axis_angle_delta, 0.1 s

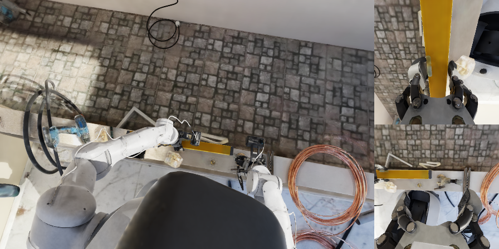R 378 -182 234, 48 15 -87, 23 -97 -4, 120. L 353 118 58, 8 -34 -94, -98 -22 0, 50. Camera 178 25 1214, 23 9 -97, 37 -93 0

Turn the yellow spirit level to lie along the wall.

right position: 0.0 0.0 0.0
left position: 0.0 0.2 -2.8; rotation: 0.38 0.41 -0.83 0.8; gripper: 0.9
